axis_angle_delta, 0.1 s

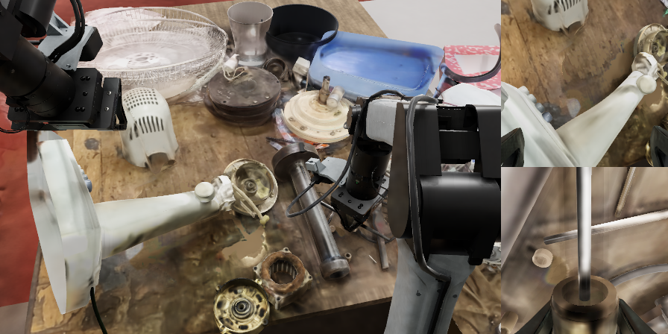R 348 -267 32, -3 -1 -100, 71 -70 -2, 38. L 335 144 302, 45 -15 -88, -15 -98 9, 83. Camera -99 -53 681, 67 -3 -74, -4 -100 0

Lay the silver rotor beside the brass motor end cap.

right position: 0.5 -1.3 3.4; rotation: 0.18 0.08 -0.98 6.8; gripper: 0.0
left position: 2.2 -3.2 0.1; rotation: -0.81 -0.52 -0.27 3.3; gripper: 7.8
